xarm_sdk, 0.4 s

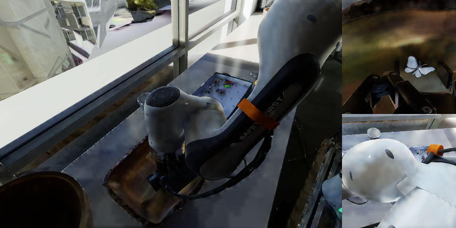R 428 371 22, 1 0 -100, 13 99 0, 57. Camera 203 568 574, 54 -53 -66, -72 -69 -4
arm.set_servo_cartesian([428.0, 370.7, 21.7, -179.9, 0.4, 172.4])
arm.set_gripper_position(553)

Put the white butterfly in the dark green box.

arm.set_servo_cartesian([428.2, 371.4, 21.0, -179.9, 0.4, 172.4])
arm.set_gripper_position(165)
